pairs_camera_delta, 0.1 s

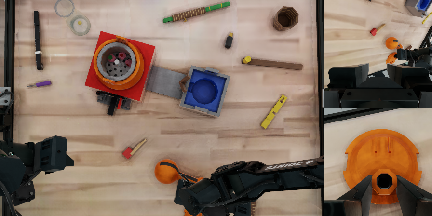R 115 273 830, -16 65 75, -97 -26 2, 25. L -208 117 659, 60 24 76, 80 -25 -55, 35. Camera 865, -1 -4 -100

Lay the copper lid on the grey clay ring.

R: position x=-4 y=-5 z=-22 rotation rx=+0.0 ry=+0.0 rz=+1.6 grip=-25 | L: position x=+0 y=+0 z=+0 grip=+1
